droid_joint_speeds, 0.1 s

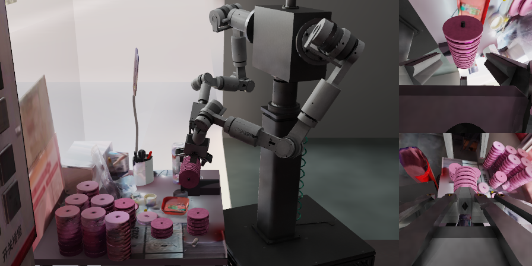R joints 83 -96 -87 -112 32 69 -59, 303 -122 262, 39 58 -72, 91 -38 19, 0. L joints 57 96 -59 -77 -50 72 -114, 357 -11 242, -12 -68 -72, 91 -37 20, 74. Camera 949 1670 1020, -33 -88 -34, -94 35 0

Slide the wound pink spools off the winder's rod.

[0.01, 0.00, -0.03, 0.00, -0.14, -0.02, -0.01, 1.00, 0.00, 0.01, 0.01, 0.03, 0.01, -0.02, 0.00, 0.00]
